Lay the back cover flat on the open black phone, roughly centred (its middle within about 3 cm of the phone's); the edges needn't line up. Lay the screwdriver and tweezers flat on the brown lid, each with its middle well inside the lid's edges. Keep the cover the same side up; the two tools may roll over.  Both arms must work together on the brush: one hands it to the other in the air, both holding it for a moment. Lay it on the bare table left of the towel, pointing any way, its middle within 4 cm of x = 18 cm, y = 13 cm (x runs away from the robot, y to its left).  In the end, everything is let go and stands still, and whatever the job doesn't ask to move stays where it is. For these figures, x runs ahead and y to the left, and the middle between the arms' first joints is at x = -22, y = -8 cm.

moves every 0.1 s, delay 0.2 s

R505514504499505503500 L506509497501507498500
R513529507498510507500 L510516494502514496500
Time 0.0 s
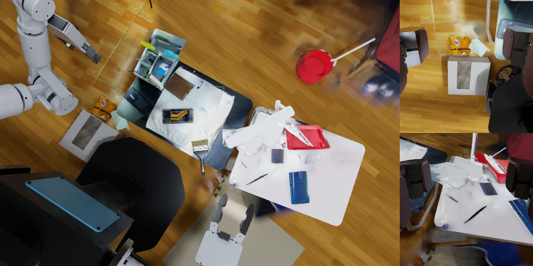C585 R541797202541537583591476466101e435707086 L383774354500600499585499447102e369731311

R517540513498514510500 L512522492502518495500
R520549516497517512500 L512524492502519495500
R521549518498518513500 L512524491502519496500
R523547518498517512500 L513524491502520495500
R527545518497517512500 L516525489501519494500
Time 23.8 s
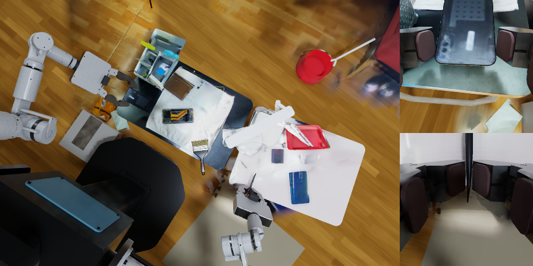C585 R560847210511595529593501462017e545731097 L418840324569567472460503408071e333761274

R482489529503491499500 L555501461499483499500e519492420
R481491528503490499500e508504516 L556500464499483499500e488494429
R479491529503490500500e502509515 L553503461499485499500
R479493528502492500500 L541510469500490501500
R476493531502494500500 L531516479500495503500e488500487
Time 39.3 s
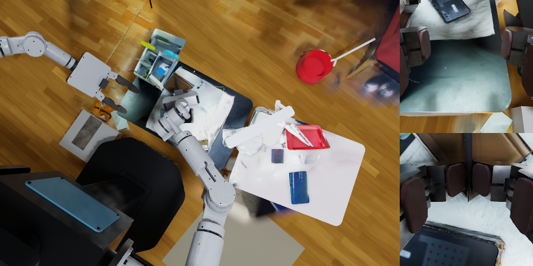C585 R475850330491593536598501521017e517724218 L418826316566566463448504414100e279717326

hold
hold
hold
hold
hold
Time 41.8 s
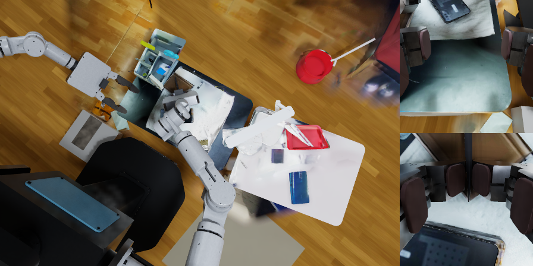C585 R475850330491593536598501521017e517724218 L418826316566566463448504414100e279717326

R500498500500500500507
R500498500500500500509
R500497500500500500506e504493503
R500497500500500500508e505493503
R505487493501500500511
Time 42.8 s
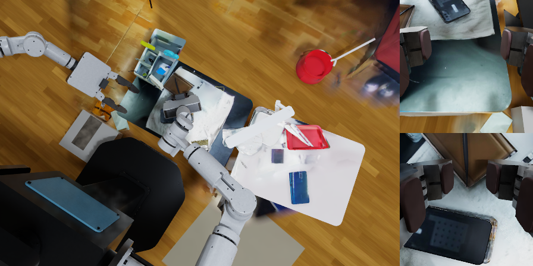C585 R477838321490590543598501520052e535724208 L418826316566566463448504414100e279717326

R518502438510503503510
R519505437509503502506
R519506437509503502509
R519506438509503502508e501513396
R520507436509503502510e492504393
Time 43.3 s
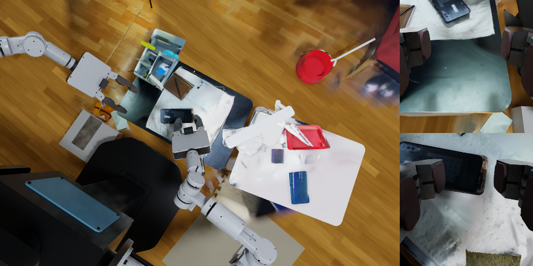C585 R486836291490579560599500516072e552740163 L418826316566566463448504414100e279717326

R518507436509503503507
R519508435508503502509
R519507436509503501507
R519509436509502501510e439479401
R519511433508502501507e475468434
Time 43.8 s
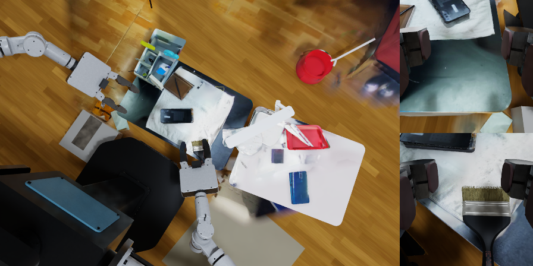C585 R495834262490564576599502511089e548738114 L418826316566566463448504414101e279717326

R520514436506503501506e512464470
R515513439506500500500e530464488
R508509456504499500500e523475495
R501504478e512488498
R500501495
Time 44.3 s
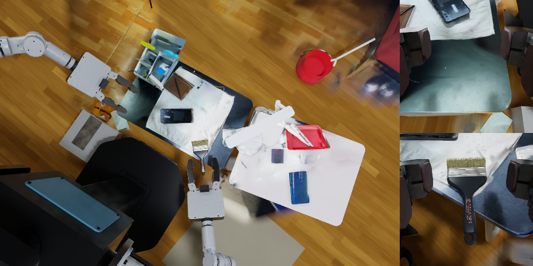C585 R504836240494554584600503506101e543727092 L418826316566566463448504414100e279717326

hold
hold
hold
hold
hold
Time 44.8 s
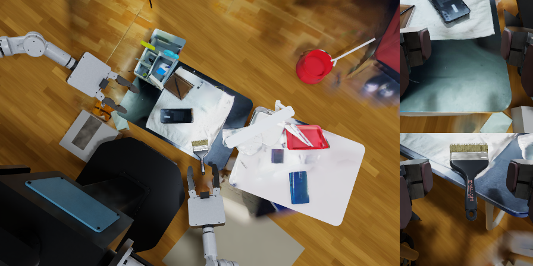C585 R504838235493554584600503507101e545724091 L418826316566566463448504414100e279717326

hold
hold
hold
hold
hold
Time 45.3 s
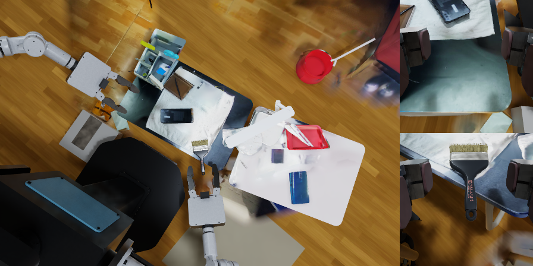C585 R504838235493554584600503507101e545724091 L418826316566566463448504414100e279717326

hold
hold
hold
hold
hold
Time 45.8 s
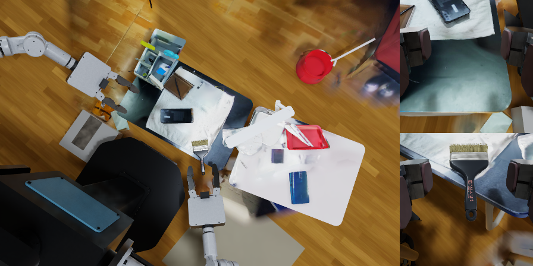C585 R504838235493554584600503507101e545724091 L418826316566566463448504414100e279717326

hold
hold
hold
hold
hold
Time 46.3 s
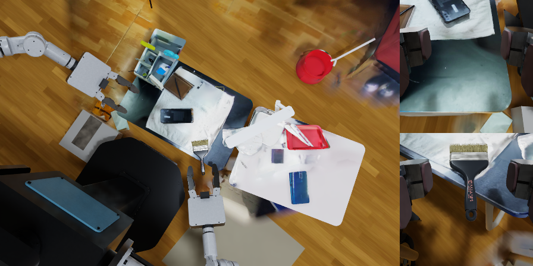C585 R504838235493554584600503507101e545724091 L418826316566566463448504414100e279717326

hold
hold
hold
hold
hold
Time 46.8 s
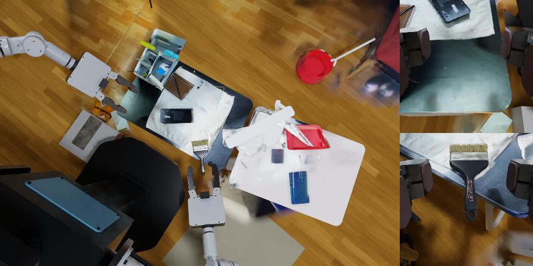C585 R504838235493554584600503507101e545724091 L418826316566566463448504414100e279717326

hold
hold
hold
hold
hold
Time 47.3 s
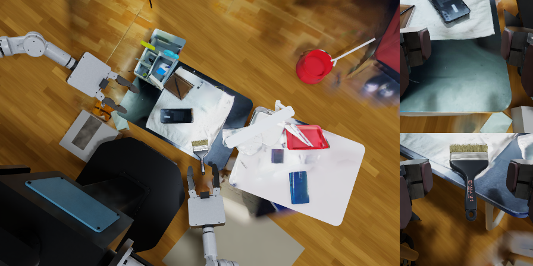C585 R504838235493554584600503507101e545724091 L418826316566566463448504414100e279717326

hold
hold
hold
hold
hold
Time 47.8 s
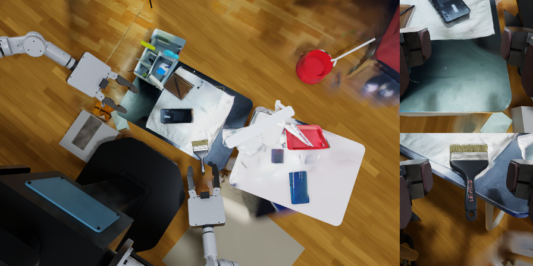C585 R504838235493554584600503507101e545724091 L418826316566566463448504414100e279717326

hold
hold
hold
hold
hold
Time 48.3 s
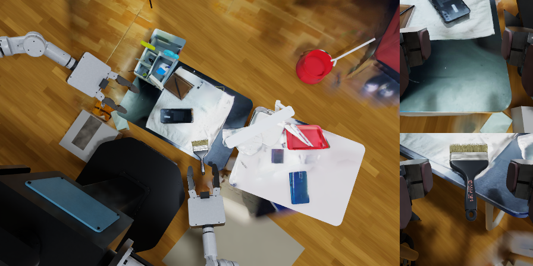C585 R504838235493554584600503507101e545724091 L418826316566566463448504414100e279717326

hold
hold
hold
hold
hold
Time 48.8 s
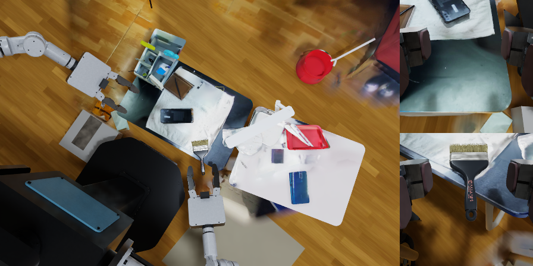C585 R504838235493554584600503507101e545724091 L418826316566566463448504414101e279717326

hold
hold
hold
hold
hold
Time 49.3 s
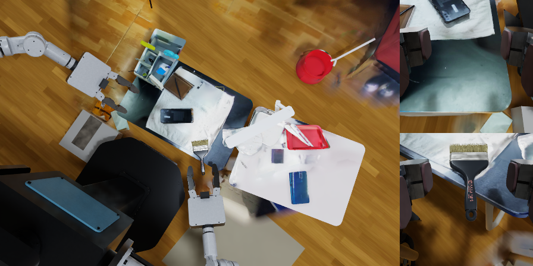C585 R504838235493554584600503507101e545724091 L418826316566566463448504414100e279717326

hold
hold
hold
hold
hold
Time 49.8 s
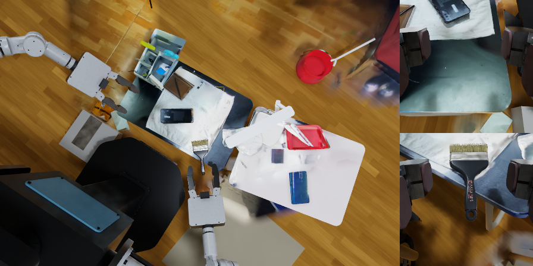C585 R504838235493554584600503507101e545724091 L418826316566566463448504414100e279717326

hold
hold
hold
hold
hold
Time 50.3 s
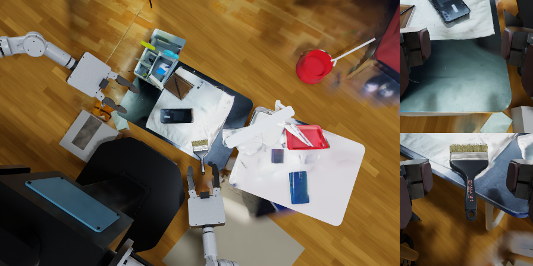C585 R504838235493554584600503507101e545724091 L418826316566566463448504414101e279717326

hold
hold
hold
hold
hold
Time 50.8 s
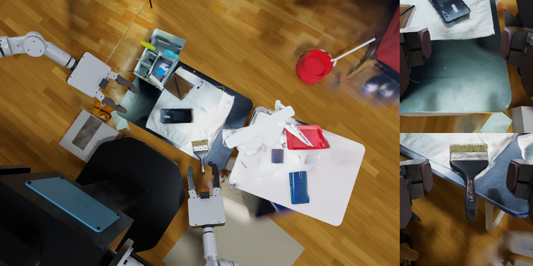C585 R504838235493554584600503507101e545724091 L418826316566566463448504414100e279717326

hold
hold
hold
hold
hold
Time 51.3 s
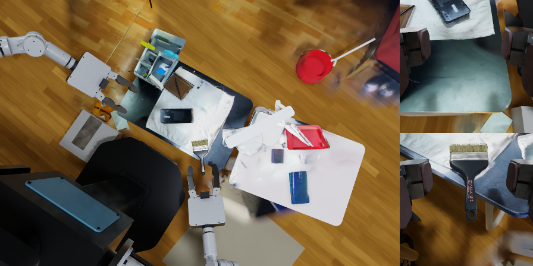C585 R504838235493554584600503507101e545724091 L418826316566566463448504414100e279717326

hold
hold
hold
hold
hold
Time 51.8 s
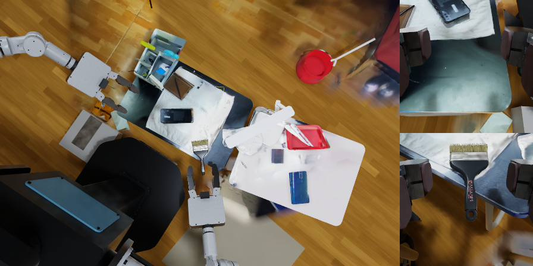C585 R504838235493554584600503507101e545724091 L418826316566566463448504414101e279717326

hold
hold
R500507506507499501485
R500513513514499501485
R499518515516498500489
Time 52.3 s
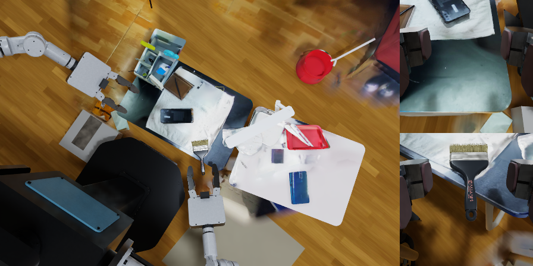C585 R504838236493552585600503507090e545726093 L418826316566566463448504414100e279717326

R497519515516498501484
R498518509509499501500
R497517505502500500494
R498509502
R499502501500500500507
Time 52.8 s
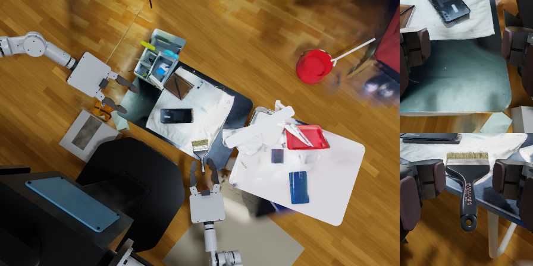C585 R504846242491531595600503509065e541740107 L418826316566566463448504414100e279717326

R500500500
hold
hold
hold
hold
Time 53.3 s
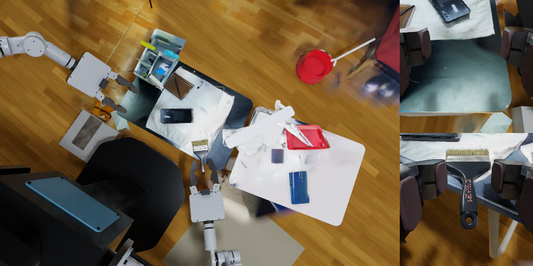C585 R504847243491531595600503509065e540742108 L418826316566566463448504414100e279717326

hold
hold
hold
hold
hold
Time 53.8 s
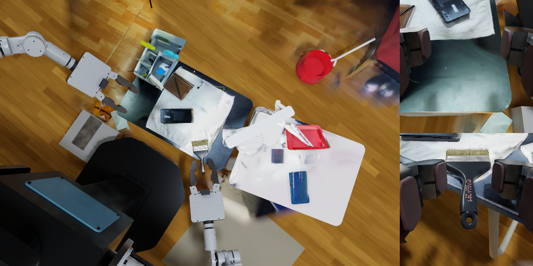C585 R504847243491531595600503509065e540742108 L418826316566566463448504414100e279717326

hold
hold
hold
hold
hold
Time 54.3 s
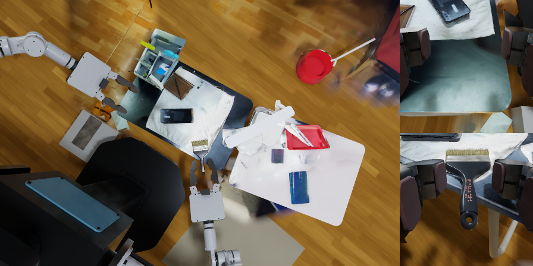C585 R504847243491531595600503509066e540742108 L418826316566566463448504414100e279717326

R500501500
R500502500
R499503500
R500502500
R500502500
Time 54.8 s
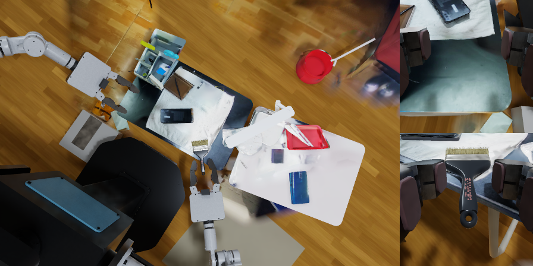C585 R504848242491531595600503509066e540742109 L418826316566566463448504414101e279717326

R500503500
R500503500
R500502500
R500502501
R500503500
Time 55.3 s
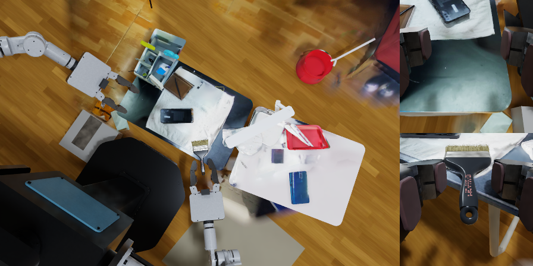C585 R504849242491531595600503509066e539743109 L418826316566566463448504414100e279717326

R500502500
R500503500
R500503500
R501502500
R500500500
